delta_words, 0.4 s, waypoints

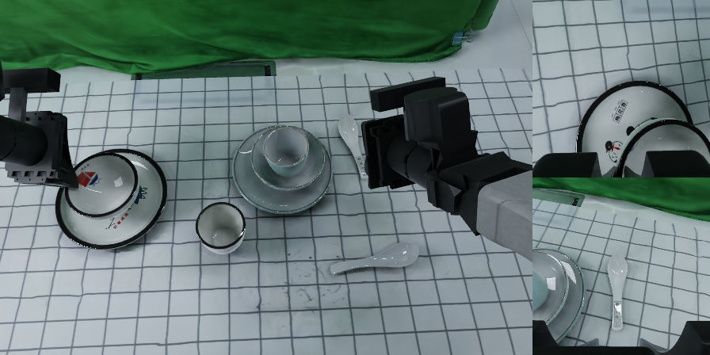R 188 597 325, -16 71 68, 97 -2 25, 45. L -310 592 291, 20 92 35, 98 -17 -10, 8. Camera 676, 0 89 45, 100 0 0

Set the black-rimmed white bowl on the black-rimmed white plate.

R right 0 tipaway 0 open 1 L left 7 down 17 away 9 cw 1 close 8
